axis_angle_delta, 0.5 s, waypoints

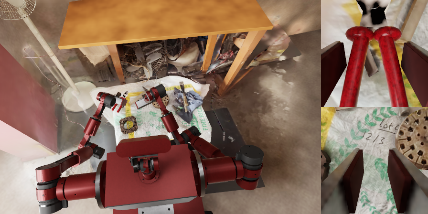R 558 10 157, 41 10 -91, 36 -93 6, 23. L 657 203 82, 43 -26 -86, -51 -86 1, 51. Camera -138 -39 1256, 51 -3 -86, -11 -99 -3

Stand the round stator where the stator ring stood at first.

right position: 6.2 -10.0 2.5; rotation: -0.74 -0.63 0.25 3.8; gripper: 2.2
left position: 0.0 0.0 0.0; rotation: 0.57 0.82 0.03 0.1; gripper: 1.0
